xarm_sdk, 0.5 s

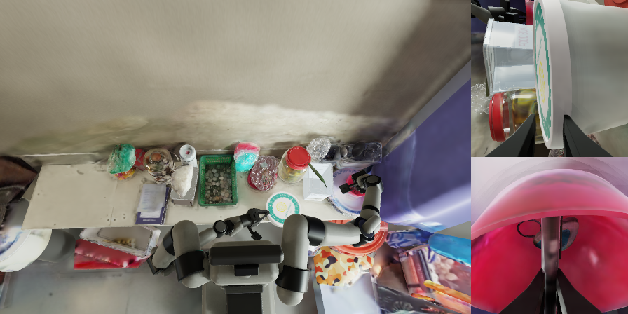R 388 -631 85, 13 -31 -94, 96 27 5, 8. L 257 -137 102, 31 -93 -18, -6 17 -98, 20. Camera -90 35 1350, 46 -3 -89, -4 -100 1
right.set_servo_cartesian([388.3, -631.0, 84.9, 177.2, 19.4, 104.8])
right.set_gripper_position(75)
left.set_servo_cartesian([257.1, -137.0, 102.3, -100.1, -0.3, -161.5])
left.set_gripper_position(189)

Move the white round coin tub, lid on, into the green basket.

right.set_servo_cartesian([389.3, -630.5, 85.8, 177.1, 19.1, 104.4])
right.set_gripper_position(203)
left.set_servo_cartesian([256.7, -137.8, 101.1, -100.0, -0.1, -161.6])
left.set_gripper_position(0)
